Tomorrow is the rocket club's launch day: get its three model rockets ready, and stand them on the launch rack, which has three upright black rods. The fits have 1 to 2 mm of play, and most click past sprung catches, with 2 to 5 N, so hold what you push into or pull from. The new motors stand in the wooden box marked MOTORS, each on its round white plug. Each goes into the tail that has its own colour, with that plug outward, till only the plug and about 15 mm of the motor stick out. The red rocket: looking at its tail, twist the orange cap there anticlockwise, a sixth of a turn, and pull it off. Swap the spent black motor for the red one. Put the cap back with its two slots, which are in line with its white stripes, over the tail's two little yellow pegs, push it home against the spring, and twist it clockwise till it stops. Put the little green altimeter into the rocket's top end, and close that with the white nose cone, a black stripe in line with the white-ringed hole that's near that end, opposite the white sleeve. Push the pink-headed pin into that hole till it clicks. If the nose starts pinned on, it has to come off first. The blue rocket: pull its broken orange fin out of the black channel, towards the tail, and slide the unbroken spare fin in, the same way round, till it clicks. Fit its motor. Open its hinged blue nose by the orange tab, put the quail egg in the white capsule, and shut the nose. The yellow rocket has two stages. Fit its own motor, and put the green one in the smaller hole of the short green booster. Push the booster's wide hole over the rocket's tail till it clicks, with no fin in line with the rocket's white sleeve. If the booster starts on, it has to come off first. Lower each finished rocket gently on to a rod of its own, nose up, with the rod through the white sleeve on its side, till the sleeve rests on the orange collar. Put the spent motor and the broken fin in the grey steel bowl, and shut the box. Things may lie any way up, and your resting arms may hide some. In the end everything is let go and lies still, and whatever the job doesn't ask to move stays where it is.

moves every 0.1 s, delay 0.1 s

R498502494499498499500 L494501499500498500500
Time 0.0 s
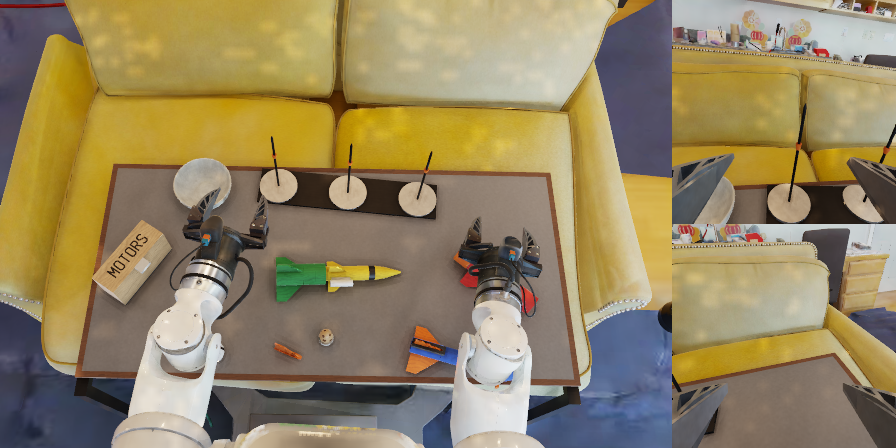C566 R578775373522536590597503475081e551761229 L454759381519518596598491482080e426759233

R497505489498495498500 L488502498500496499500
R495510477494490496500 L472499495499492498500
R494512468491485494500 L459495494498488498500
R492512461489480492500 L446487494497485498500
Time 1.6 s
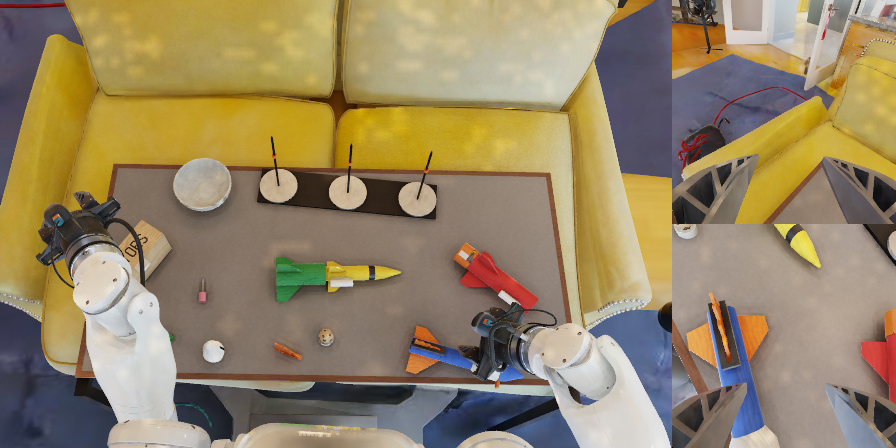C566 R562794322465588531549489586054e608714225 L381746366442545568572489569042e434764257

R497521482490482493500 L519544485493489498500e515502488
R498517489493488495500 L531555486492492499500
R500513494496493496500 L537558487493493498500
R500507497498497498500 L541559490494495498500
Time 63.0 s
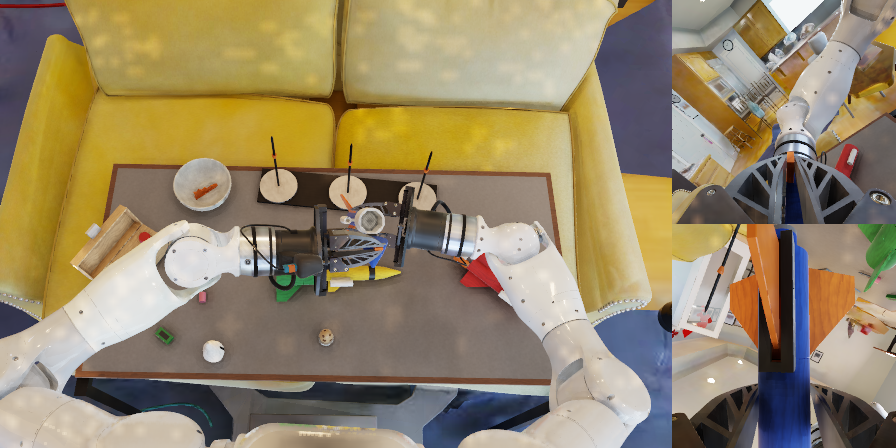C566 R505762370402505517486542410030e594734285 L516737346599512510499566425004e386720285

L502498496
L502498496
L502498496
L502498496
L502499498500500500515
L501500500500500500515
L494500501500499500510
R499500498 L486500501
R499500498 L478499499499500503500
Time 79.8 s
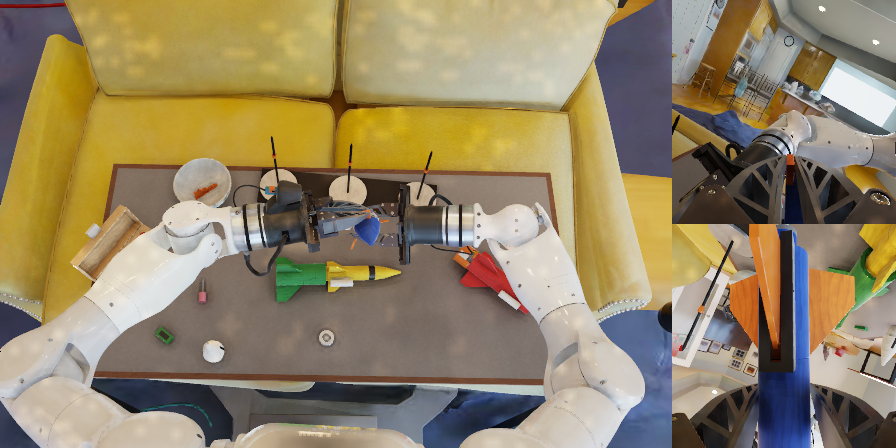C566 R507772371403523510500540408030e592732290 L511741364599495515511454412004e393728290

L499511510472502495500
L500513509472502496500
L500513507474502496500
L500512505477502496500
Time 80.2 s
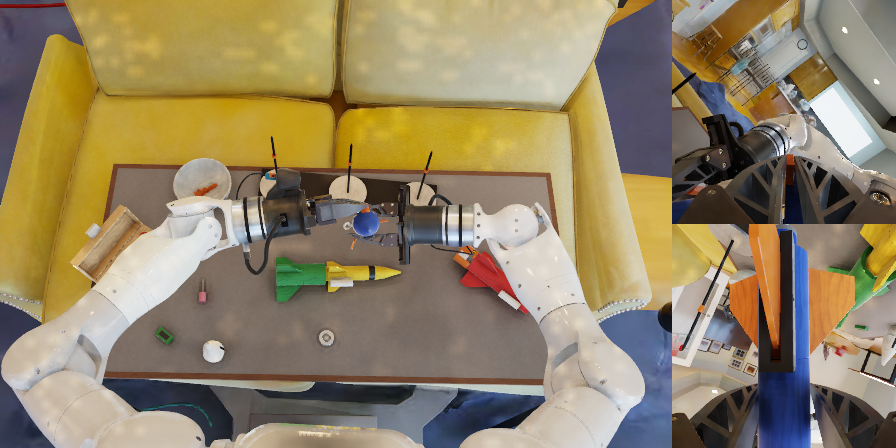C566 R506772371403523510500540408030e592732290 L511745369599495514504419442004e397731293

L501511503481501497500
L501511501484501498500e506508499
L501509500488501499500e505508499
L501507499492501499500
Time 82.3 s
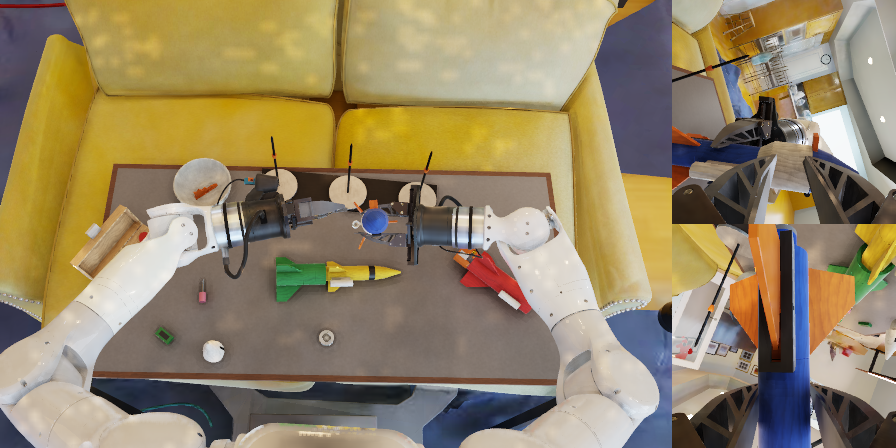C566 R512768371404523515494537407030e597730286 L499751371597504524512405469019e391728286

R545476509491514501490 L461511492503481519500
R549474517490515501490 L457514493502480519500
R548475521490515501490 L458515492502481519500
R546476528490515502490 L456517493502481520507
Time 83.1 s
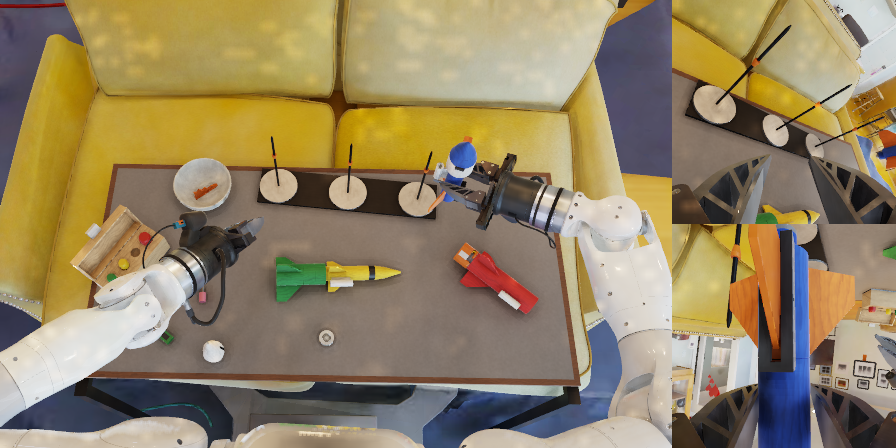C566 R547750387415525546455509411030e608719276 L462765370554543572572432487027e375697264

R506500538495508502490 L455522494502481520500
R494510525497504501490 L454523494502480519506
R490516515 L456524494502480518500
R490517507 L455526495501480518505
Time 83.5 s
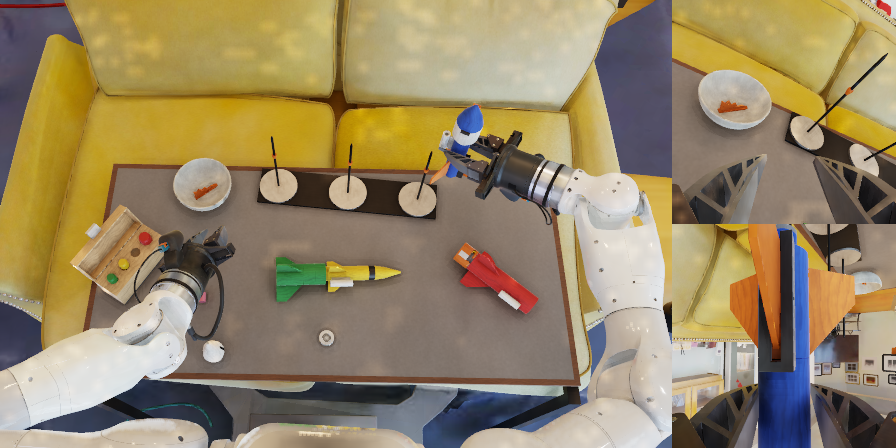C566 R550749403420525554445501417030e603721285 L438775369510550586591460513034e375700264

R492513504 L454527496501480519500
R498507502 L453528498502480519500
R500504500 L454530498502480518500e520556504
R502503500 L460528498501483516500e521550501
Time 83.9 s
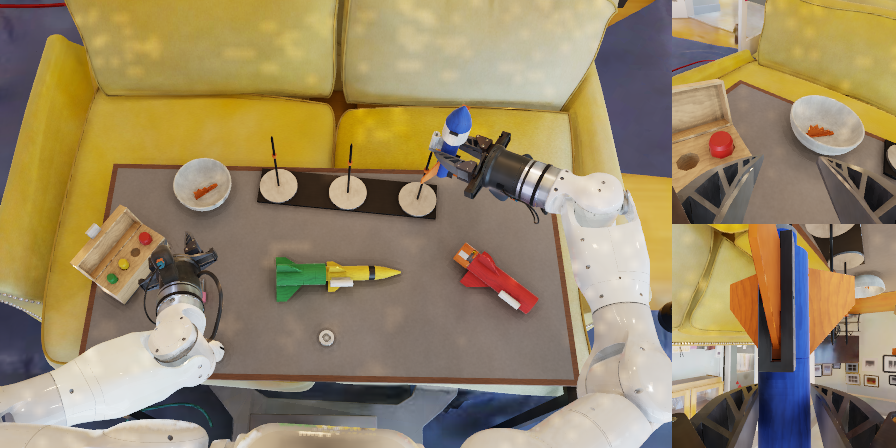C566 R547753405420525554444501417030e600723287 L418786369471544585591486539038e380717268

R501503499 L465525498501485513500
R500502499 L477516500501490509500
L487512500501494506500
L494504502501497502500
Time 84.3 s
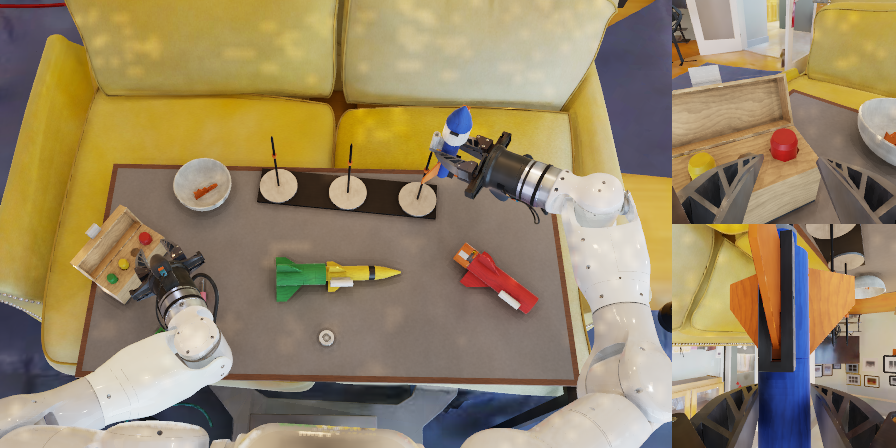C566 R547753405420525554444501417030e600723287 L405795369449535578584500555038e387732268

L499502501
L500499502e502503497
L501498502e502503497
hold
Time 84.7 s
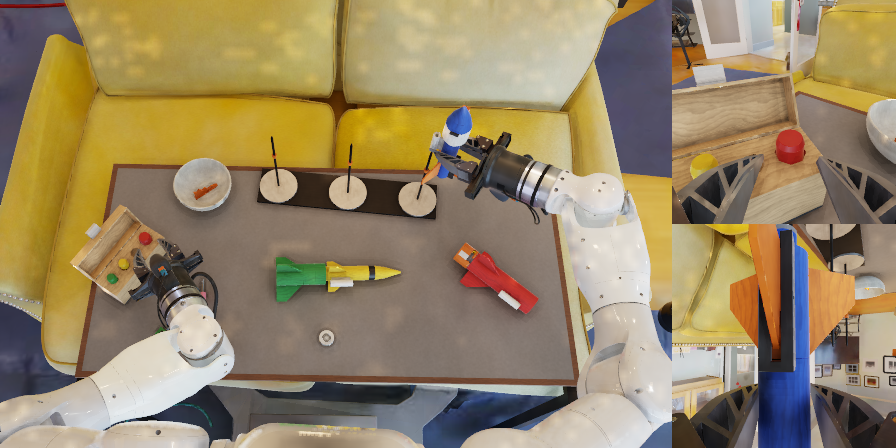C566 R547753405420526554444501417030e600723287 L404795369447535577582500557038e388734268

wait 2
R501503500
R501506500
R500508500
R499508500
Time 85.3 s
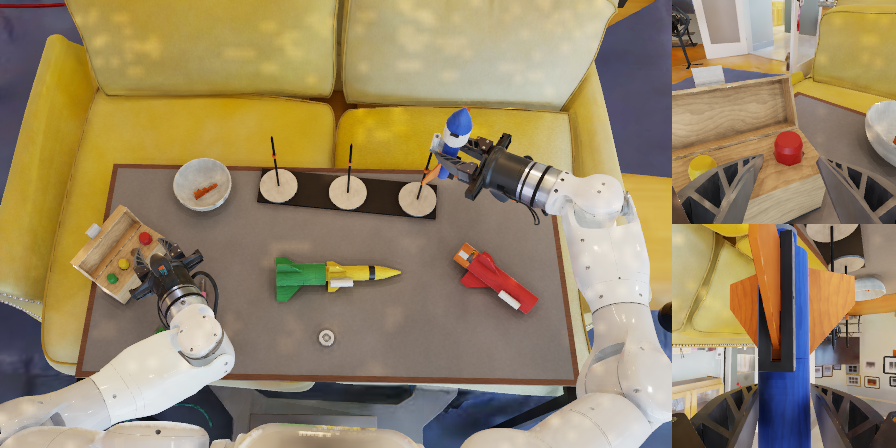C566 R547754405420526554444501417030e600723287 L404795369447535577582500557038e388734268

R500505500
R500505500
R500506500
R500508499
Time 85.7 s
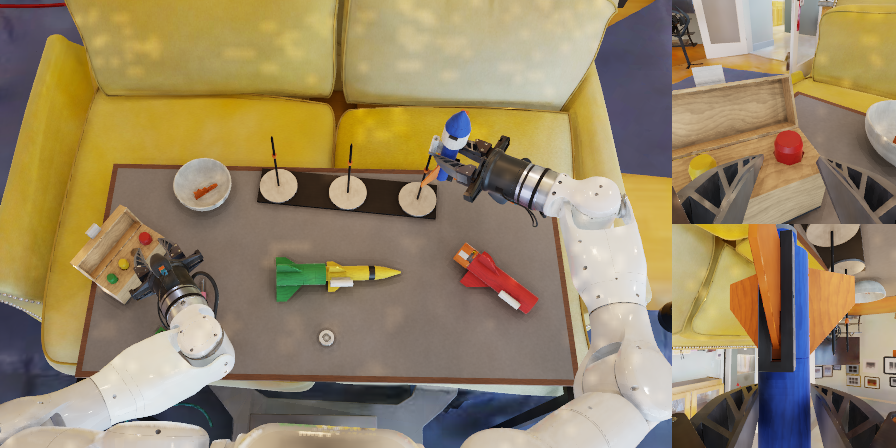C566 R547756405420526554444501417030e599724287 L404795369447535577582500557038e388734268

R500508500
R500505500
R500505500
R500506500
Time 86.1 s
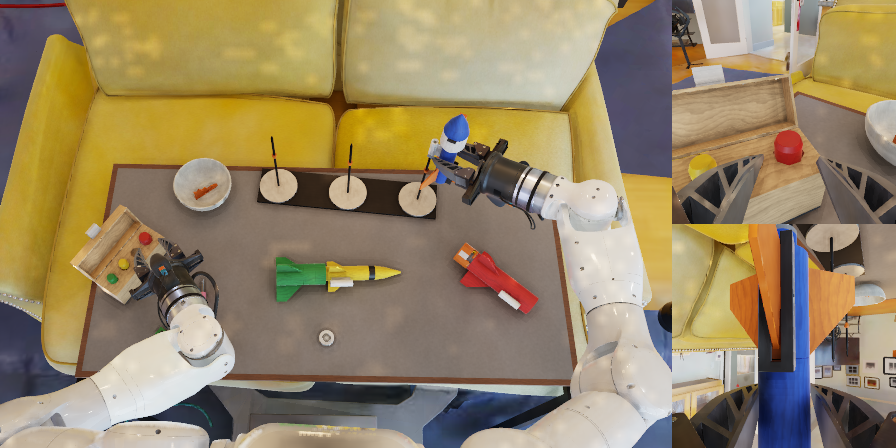C566 R547759405420526554444501417030e599725288 L404795369447535577582500557038e388734268

R500506500
R500506500
R500507500
R500507499
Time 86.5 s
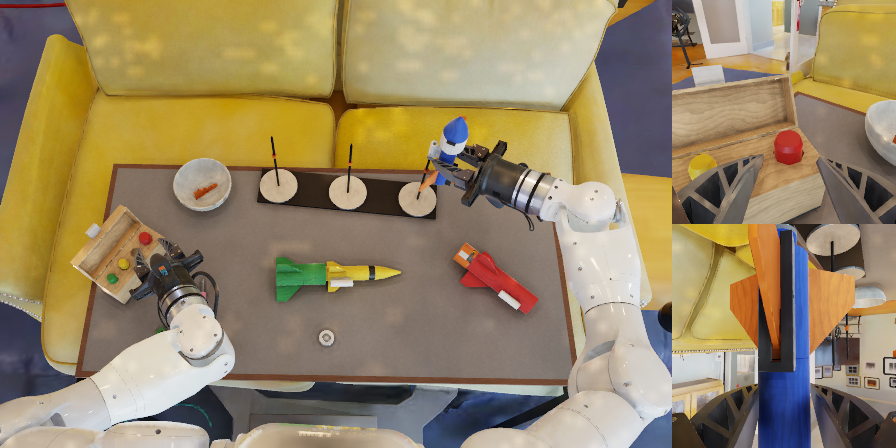C566 R547761405420526554444501417030e598725288 L404795369447535577582500557038e388734268

R500506499
R500507500
R500507500
R500507500
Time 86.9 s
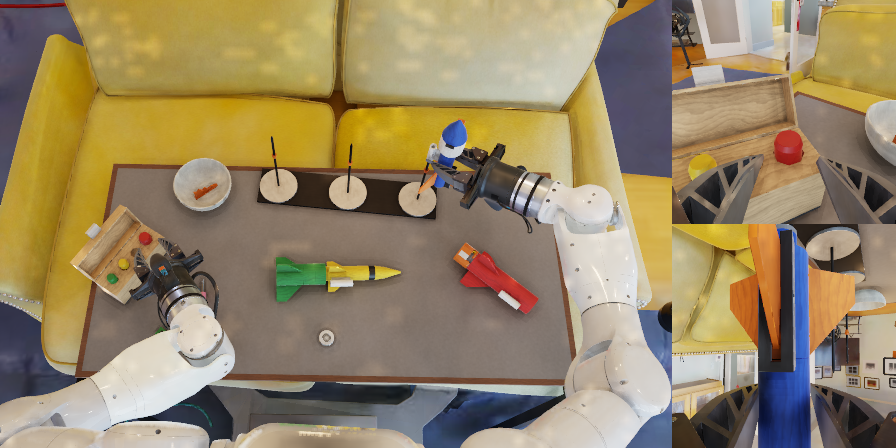C566 R547764405420526554444501417030e597726289 L404795369447535577582500557038e388734268

R500507500
R500507499
R500507500
R500507500
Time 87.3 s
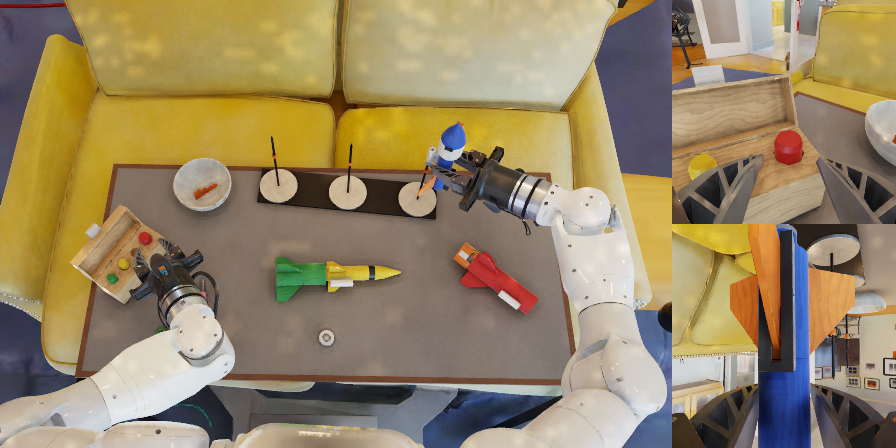C566 R547766405420526554444501417030e596727289 L404795369447535577582500557038e388734268

R500507500
R501506500
R500507500
R500507500
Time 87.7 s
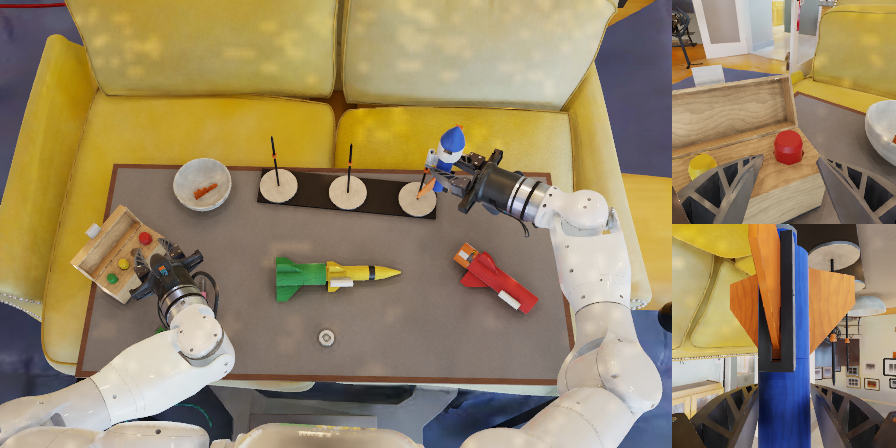C566 R547769405420526554444501417030e595728290 L404795369447535577582500557038e388734268

R500507499
R500507499
R500507500
R500507500
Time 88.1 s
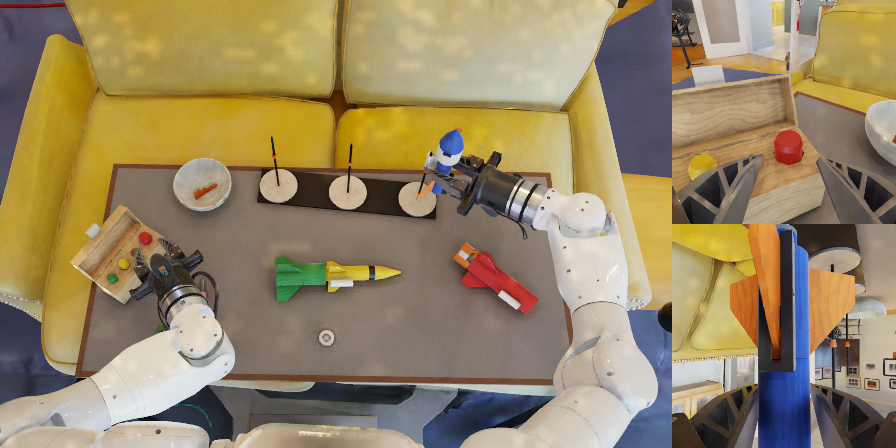C566 R547771405420526554444501417030e594728291 L404795369447535577582500557038e388734268

R500505500
R500504500
R500505500
R500505500
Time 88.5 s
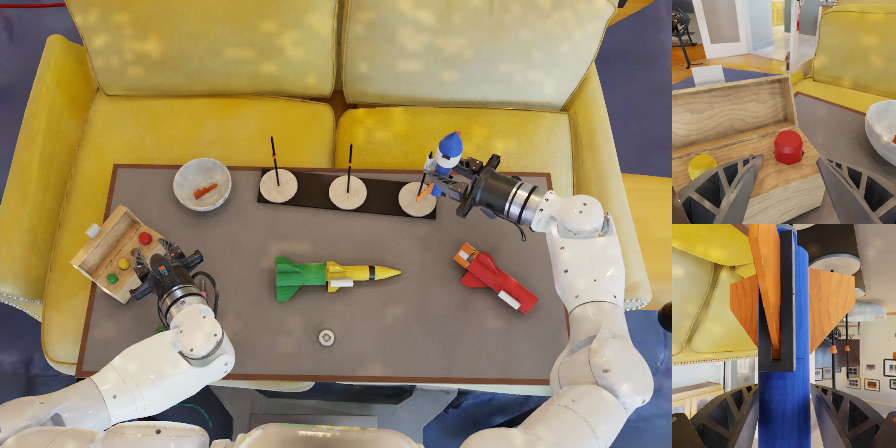C566 R547773405420526554444501417030e593729291 L404795369447535577582500557038e388734268

R500505500
R500503500
hold
hold
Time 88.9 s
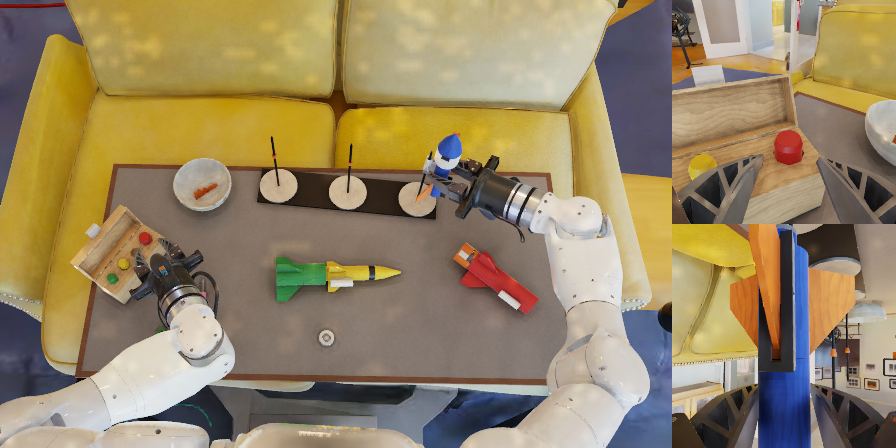C566 R547774405420525554444501417030e592729292 L404795369447535577582500557038e388734268

hold
R500501499499500500515
R500501499499500500515
R500501500500500500513
hold
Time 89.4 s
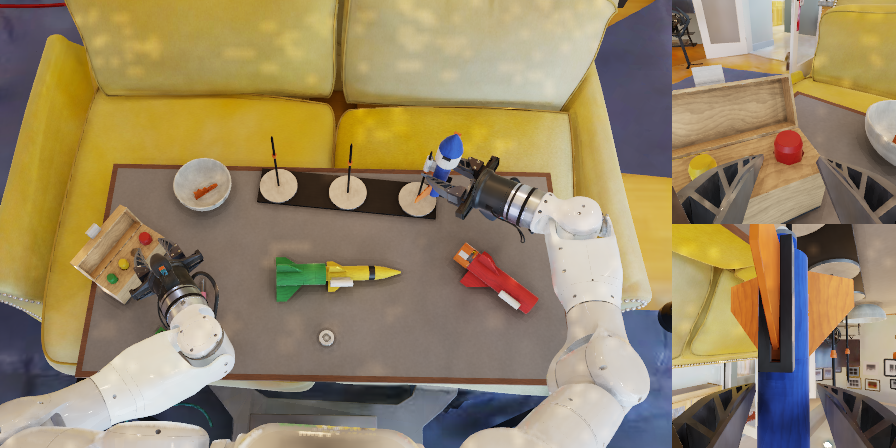C566 R547775405420526554444500417043e592729292 L404795369447535577582500557038e388734268

hold
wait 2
R505498497
R509496495
R517495491
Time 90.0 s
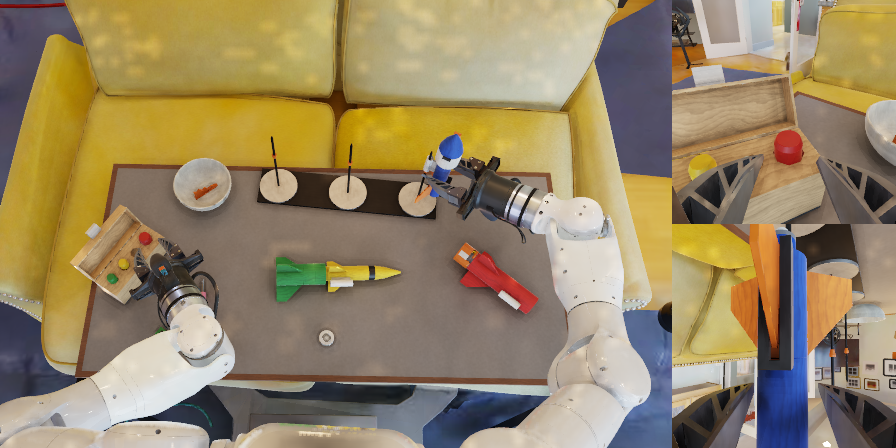C566 R548774404420526554444500417044e593729291 L404795369447535577582500557038e388734268

R520493487
R522494486499500499500 Le503505493
R519494486498499498500 Le503506492
R513500483492496494500
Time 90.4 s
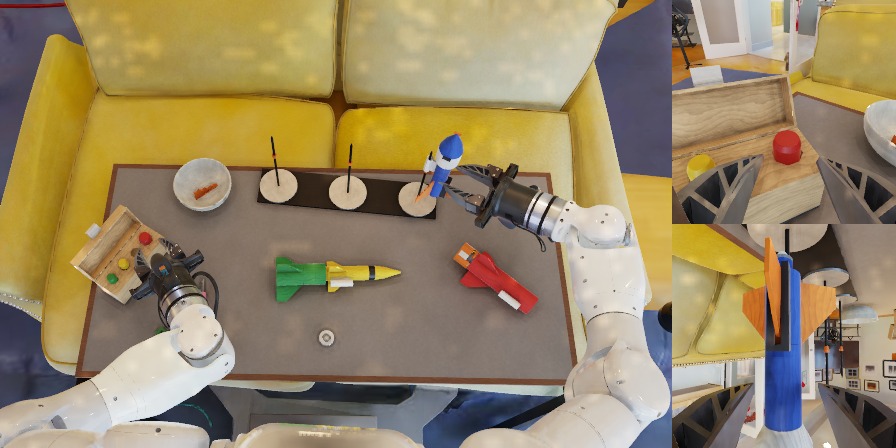C566 R556772398420527553445500417044e598727287 L405795369447535577583500556038e388735267

R508507479486493489500
R505513477484492485500
R505518476483493482500
R507523473482494480508 Le504506492
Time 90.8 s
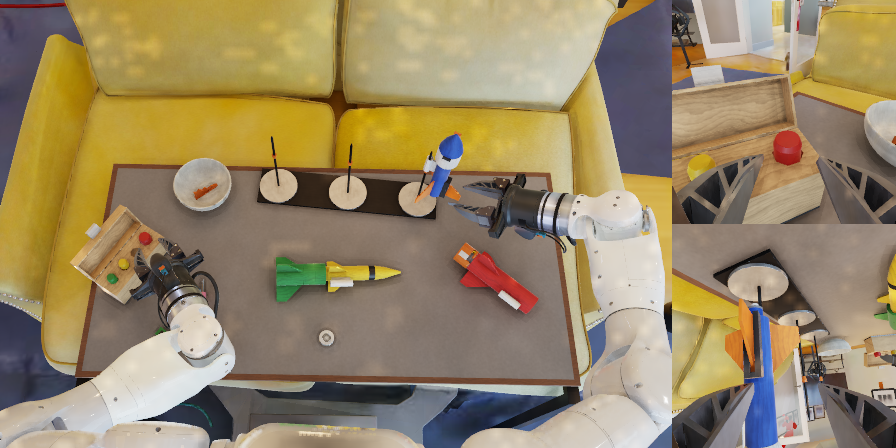C566 R560778389423551537451489414044e602721286 L404795369447535577582500557038e389736266

R508523473483495479508 Le504507491
R513525473484496479509
R516524473484497478505
R522523474485499477508
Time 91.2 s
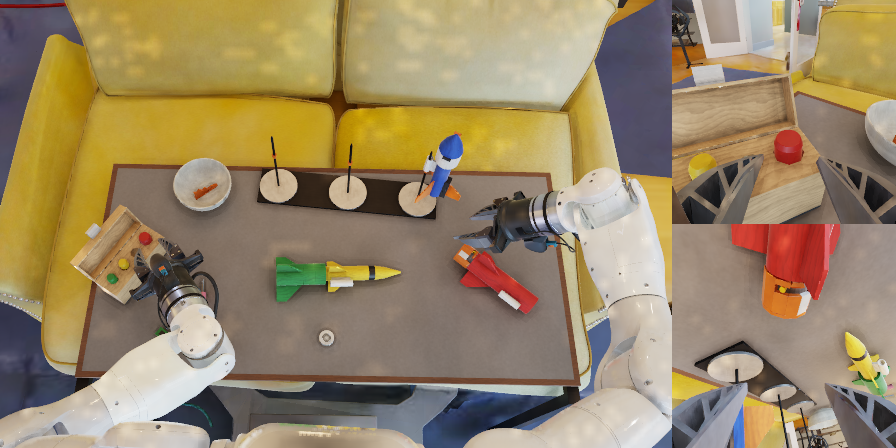C566 R565789377441580515451480415054e603715288 L404795369447535577582500557038e389737264

R523520475487499477506
R526519475488500476505 Le504507491
R527517476489501476500 Le505507491
R523513480492501479500e499482508
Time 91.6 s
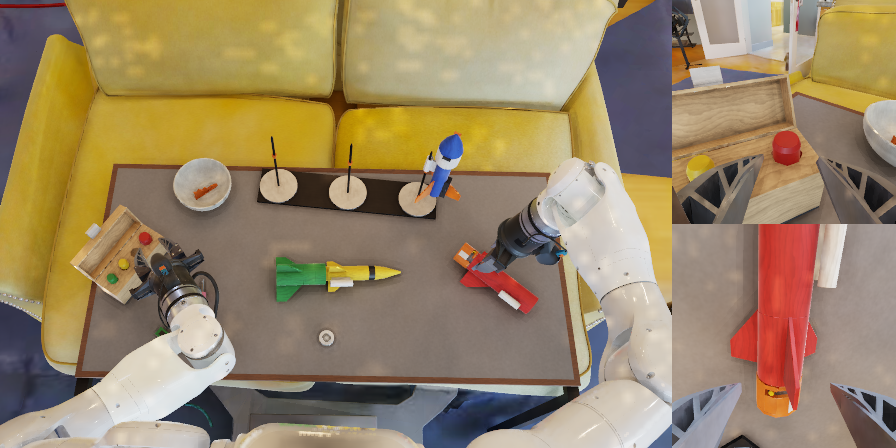C566 R576798365472596496443480420062e603710291 L405795369447535577583500556038e390738263

R520511483494501483500e499481508
R516507488496501488500
R509505493498500492500
R503502498499500496500 Le504506492
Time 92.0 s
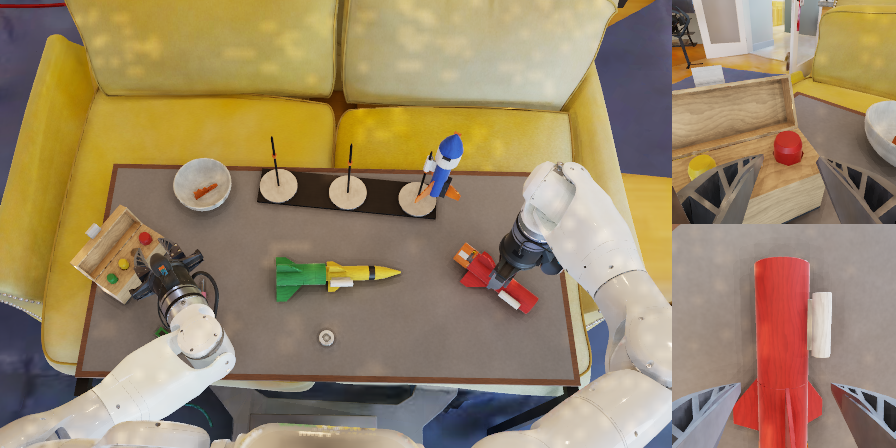C566 R583803358493599487437486423063e603706293 L404795369447535577582500557038e390738262

Le504505493
hold
hold
hold
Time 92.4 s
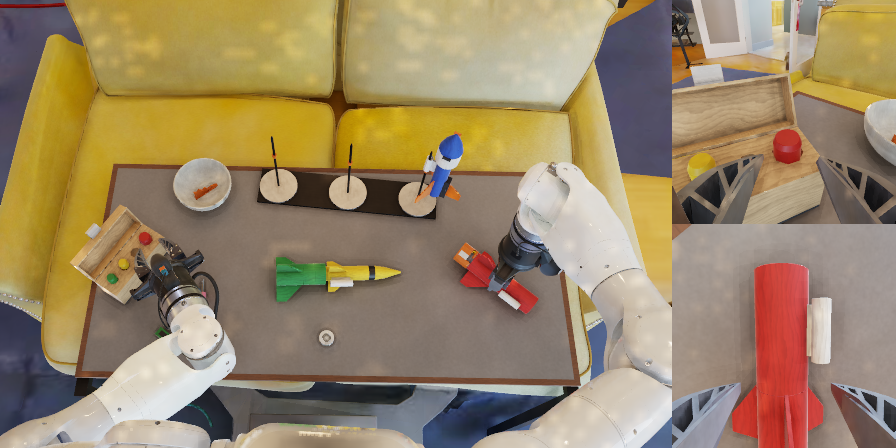C566 R583803358495599486437486423063e602705294 L405795369447535577583500556038e391740261

hold
hold
hold
hold
hold
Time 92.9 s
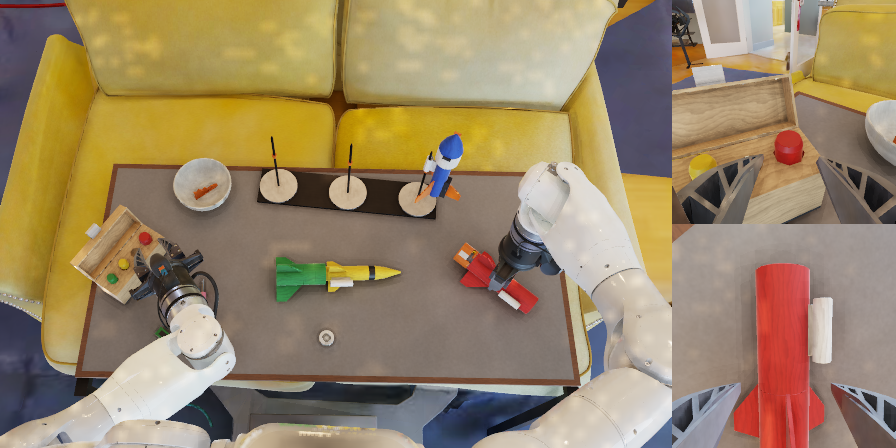C566 R584803358495599487437487423063e602705294 L404795369447535577582500557038e391740261

hold
R500505499 L498502503
R500511498 L495503506
R499515497500499501500 L493504508
R498514497 L493503509
R499512498e498495504 L494503508e505506498
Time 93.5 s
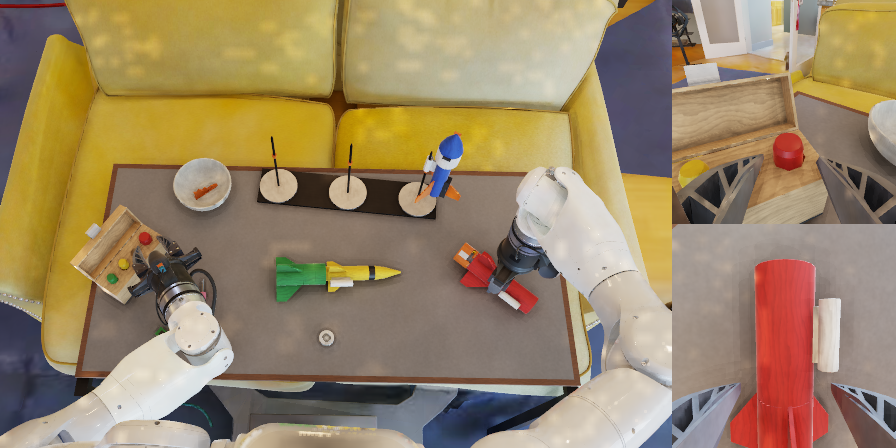C566 R584806358495599487438487423063e602707294 L403796371447535578583500556038e392740261

R498510498e498493505 L495502507e506507497
R502505499 L496502503
R501505499 L496502503
R499507499 L496502504
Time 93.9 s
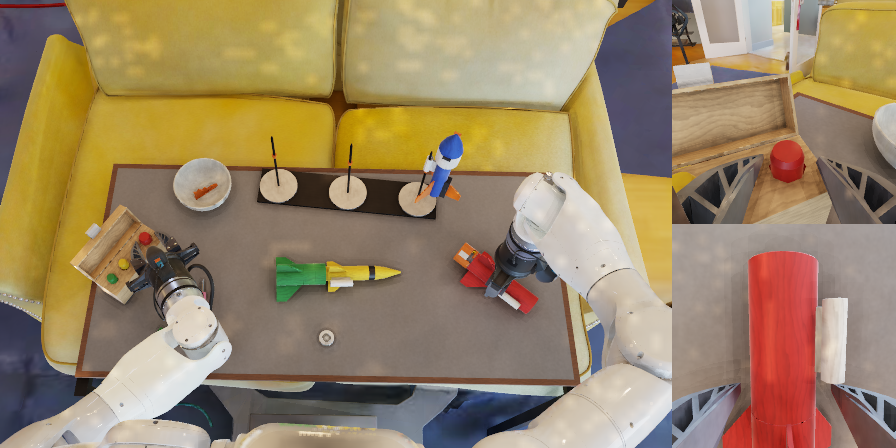C566 R583810357495599487438486423063e601706295 L402797374447535577583500556038e393742261

R499509498 L496501504
R499507498 L497501504
R499504499500500500460 L498501503500500500462
R499502499500500500460 L499500501500500500462
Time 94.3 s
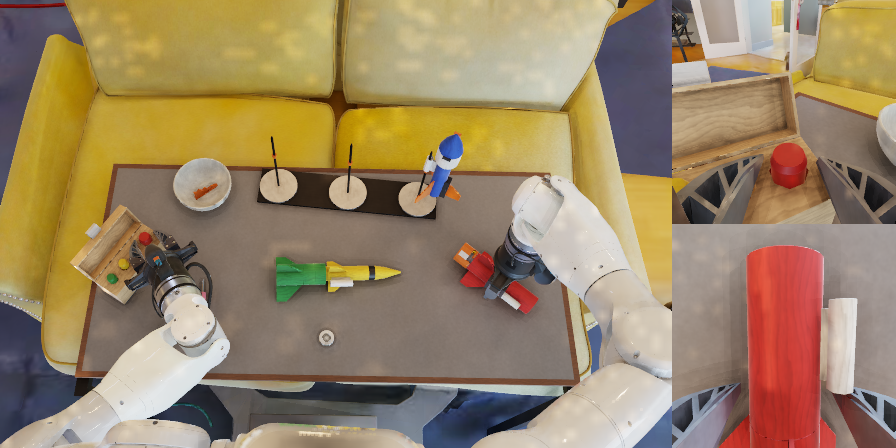C566 R583813357495599487438487423056e601707295 L400798375447535578583500556031e393742261

R499501500500500501460 L499499501500500500476
R499501500500500501460 L500499501500500500477
R499501499500500500460 L500499501500500500477e502503498
R499501499500500500460
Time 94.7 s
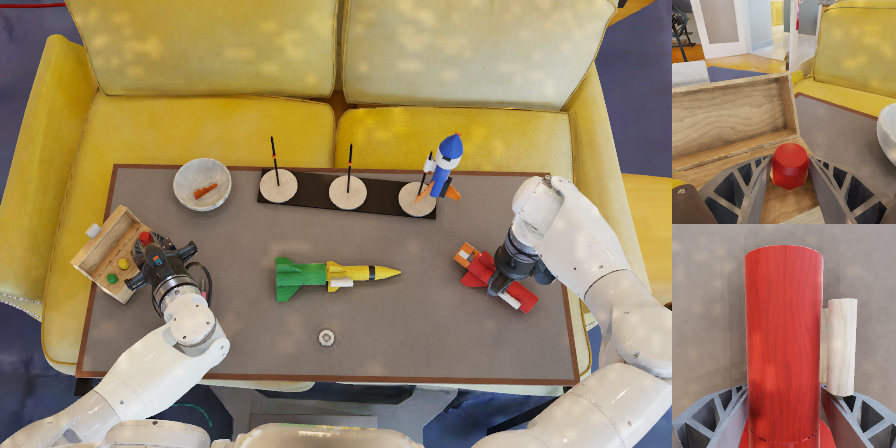C566 R583813357495599487438486423042e601707295 L400798375447535578583500556023e393742261

hold
hold
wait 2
R499496499 L500495500
R499491499 L500491500
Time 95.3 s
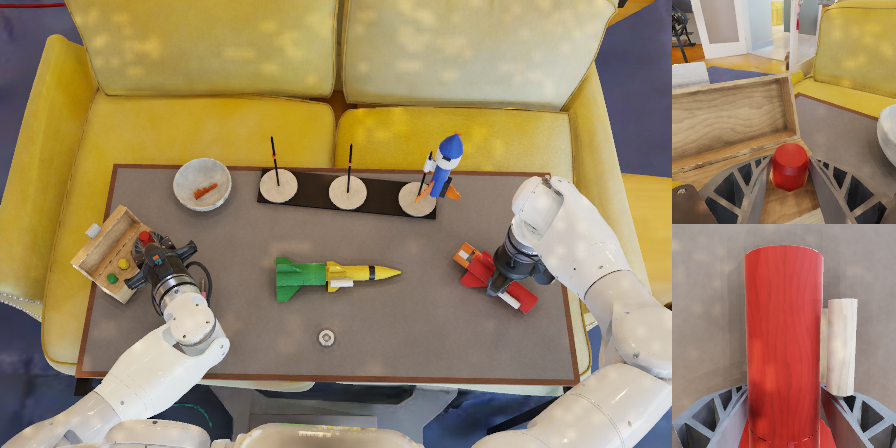C566 R583813356495599487438487423042e601707295 L400798375447535577583500556023e394742261

R502480501 L500485500
R504473503 L499482499
R517481504 L499479499
R528491504 L499479499e498498495
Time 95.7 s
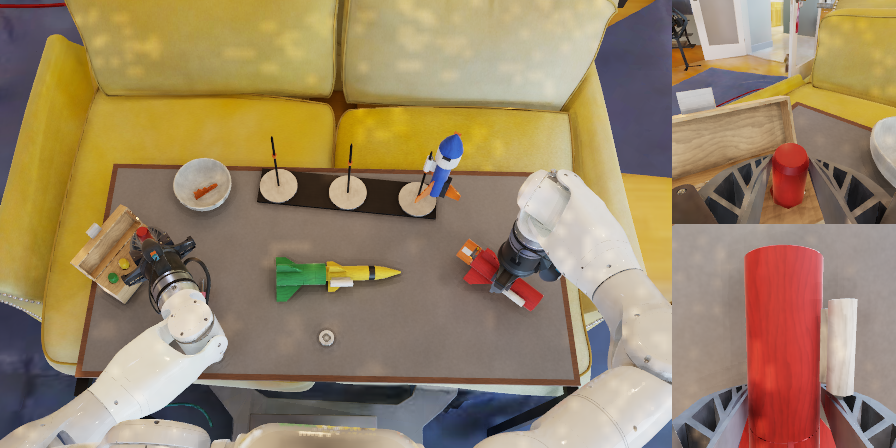C566 R584806356494599487438486423042e603704294 L400792375447534578583500556023e392740260

R528496503e501490500 L500478500e499499494
R519496504e500490502 L500478500
R510497503 L502479499499503500490
R504498501 L504482498497506500490
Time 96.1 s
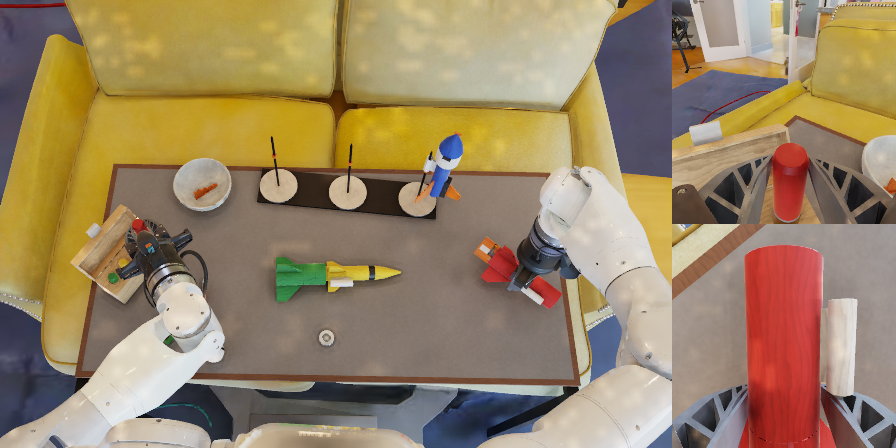C566 R593805357495599487438486423042e603701294 L401783375448535578583500555023e390738259

R500498501 L517489496492513499490
R500498502 L528495495489519498490
R500498502 L539503493488524498490e481463494
R500498501 L545510492487525499490e486468497
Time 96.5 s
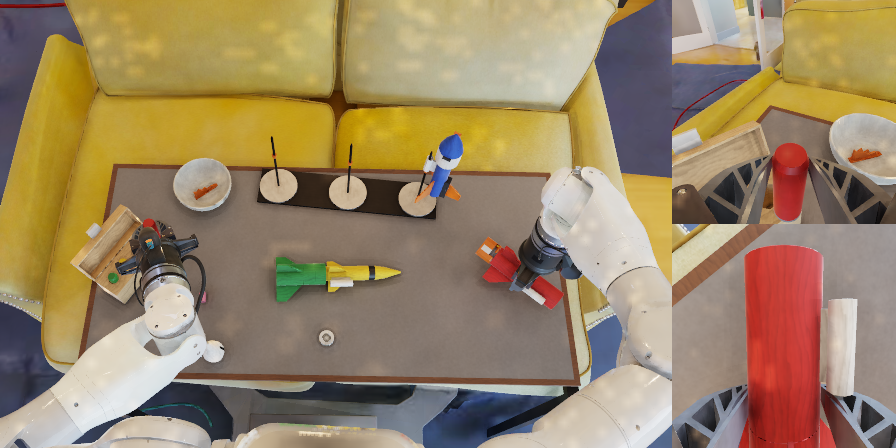C566 R593805357495599487438486423042e603701294 L410780374467545583593504535023e382726258

L548518491486525498490
L549520493486525498490
L547524495486525499508
L545526498487525498500
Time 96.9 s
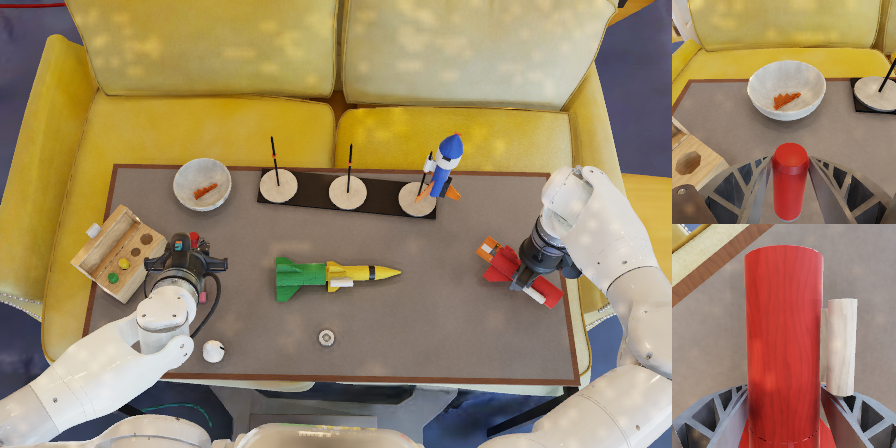C566 R593804357495599487438486423042e603700294 L431788369499563578600506497023e379717259

Re499494502 L533526502489520498500
Re499494502 L523524507491516499500
L512520511494510500500
L504517513497504500500
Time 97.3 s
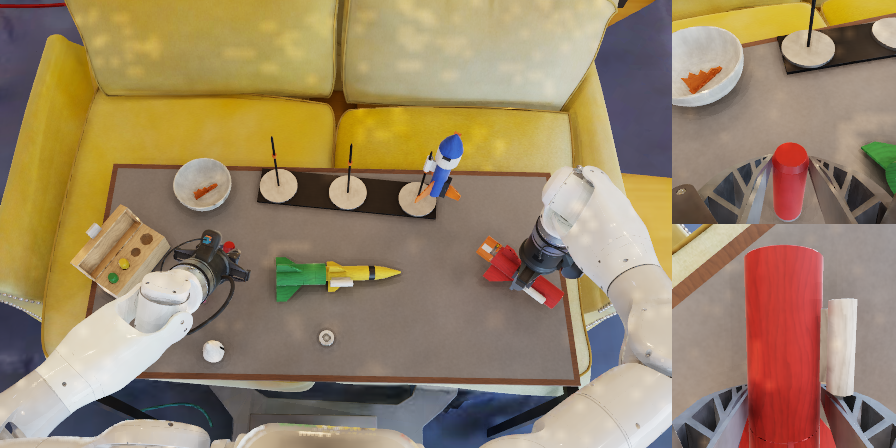C566 R594804357495599487438487423042e603699294 L445798370521573565595502468023e381723263

L503514515
L504512516
L505510517
L505511517
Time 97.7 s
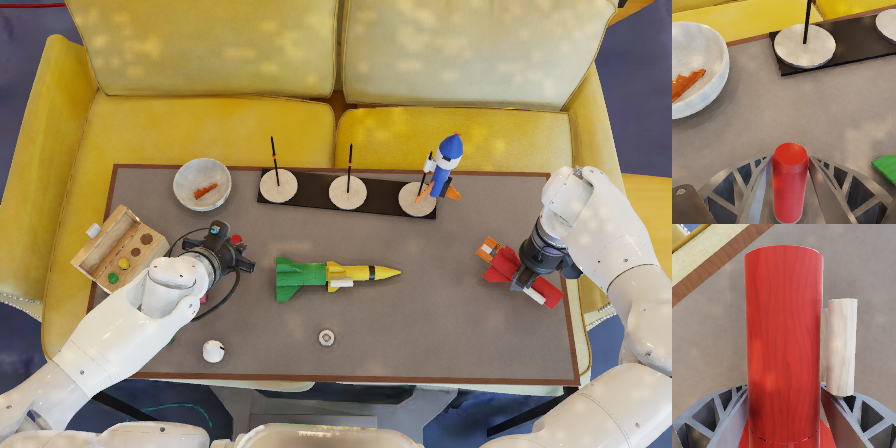C566 R593804357495599487438486423042e603699294 L447803376522574563594501466024e385730267

L504515515498499500500
L503518512
L502517508
L501516504
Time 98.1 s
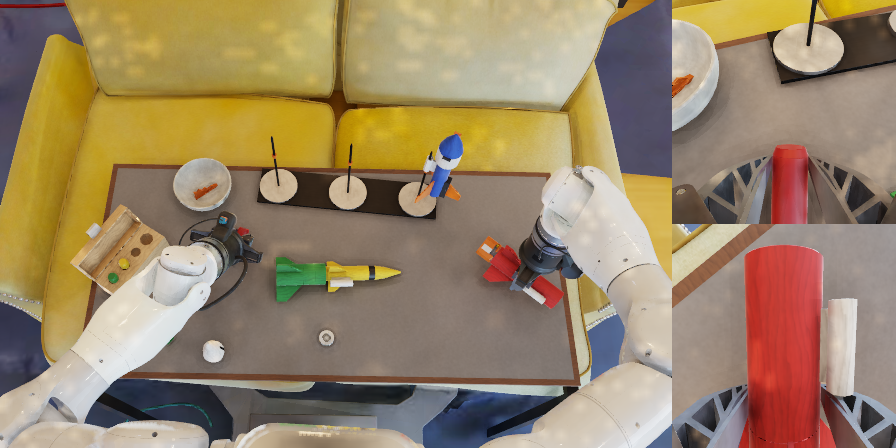C566 R593804357495599487438486423042e603699294 L449808382522575563594501466024e390735272

L500510501
L500505499
L500502499
hold
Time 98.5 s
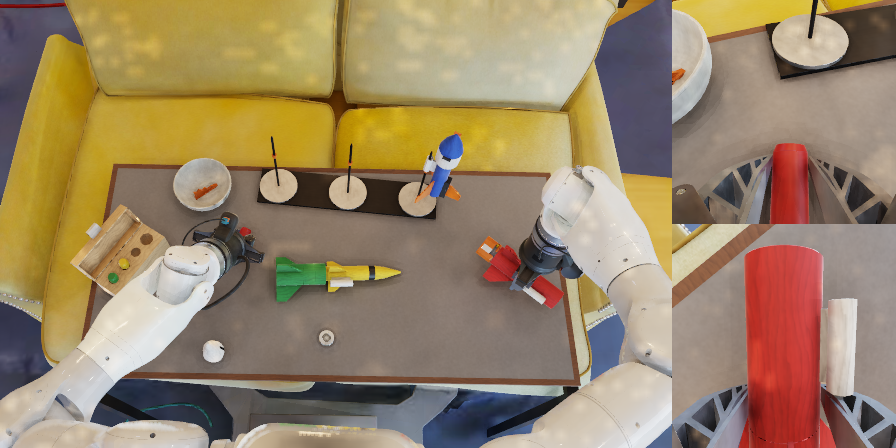C566 R593804357495599487438486423042e603699294 L450810383522575563594501466024e391737273

hold
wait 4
L499501500499500501518
L499501500499500501518
L501498502501500500511
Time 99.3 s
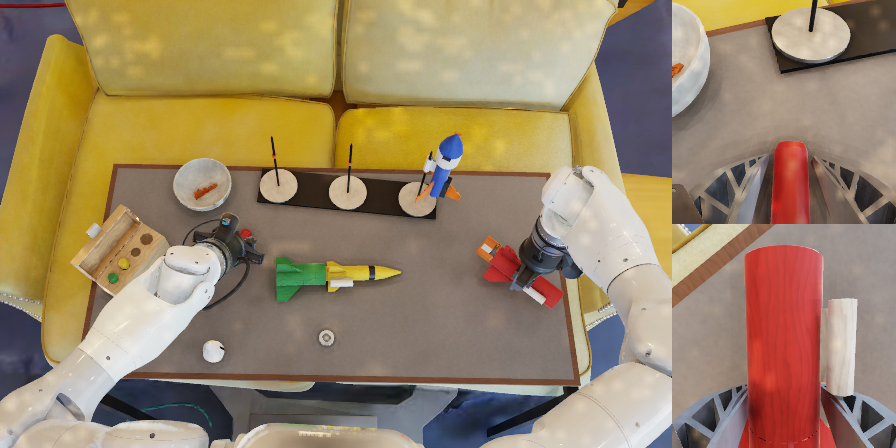C566 R593804357495599487438486423042e603699294 L449811382521576562594501466035e391737273

L500498501
hold
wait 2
R495498501 L498497496
R490496501501499501490 L497493492
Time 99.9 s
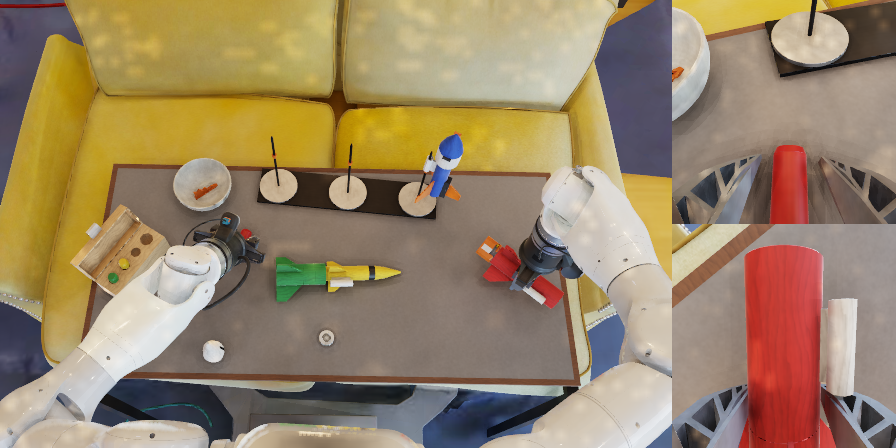C566 R593804357495599487438487423042e603699294 L450811383521575562594501466041e391736273

R475491502502497503490 L498489488501504500500
R465487503503496504490 L498486487503508500500
R450482505505493507490 L502483489506516501500
R444479504506491509490 L508481490507522501500
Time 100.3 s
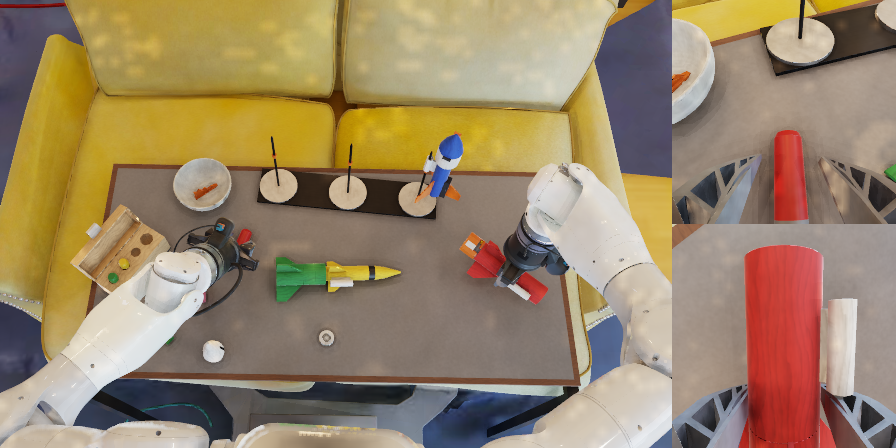C566 R582800358491599490442487420042e604698293 L449806378527573562591503458041e386730270

R439478504507489511490 L511480492508524502500
R438477504507488512490 L514477495510525502500
R439477504507487513490 L517476496510526501506
R439478504508487513490 L516476497509526502506
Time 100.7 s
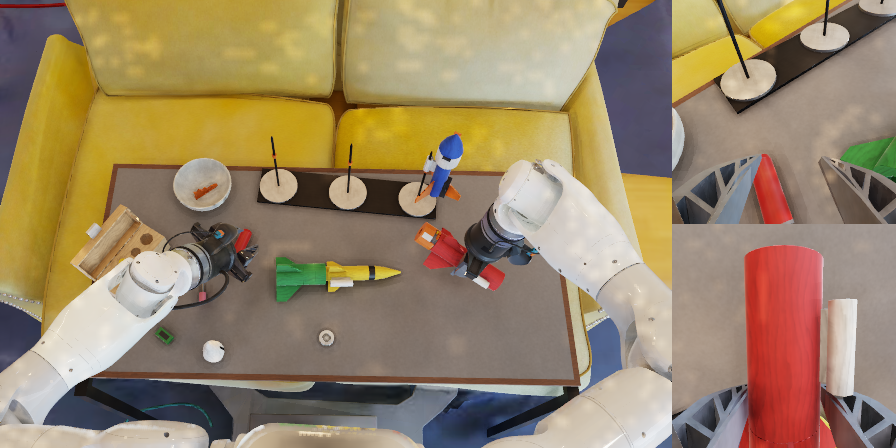C566 R557791361477597498458488410042e604697293 L455797375548566558569511429042e381720269

R439479503508487512490 L517475499509526502506
R438479501507487512490 L518475499510526502500
R439479502506489511490 L520474500510525501506
R441480502506490510490 L522473500509525501505
